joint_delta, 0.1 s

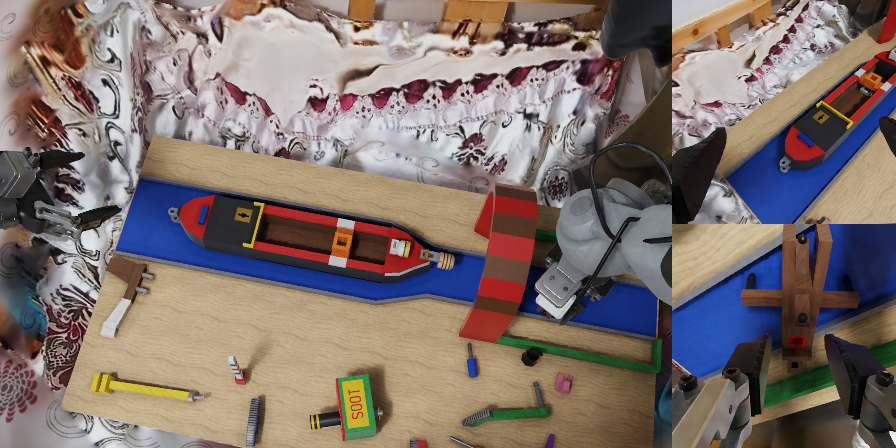R joints -120 -58 57 97 12 -2 -46, 506 -277 194, 20 -17 -96, 64 77 0, 37. L joints -30 -10 73 -76 -71 8 58, 559 374 375, 50 -70 -50, -79 -61 6, 94. Camera 106 59 1290, 40 1 -92, 3 -100 0

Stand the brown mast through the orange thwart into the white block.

R494498500497500498503499 L500500500500500500500499
